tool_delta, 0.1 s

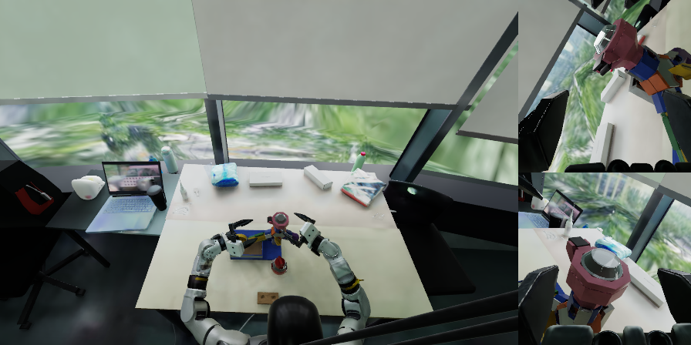R 116 731 456, -72 8 69, 63 -35 69, 73. L -20 755 441, 88 6 48, 21 84 -49, 69. Camera 1016, 0 71 70, 100 0 0

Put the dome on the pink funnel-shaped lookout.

R508501490500502499501 L500500500500500500501
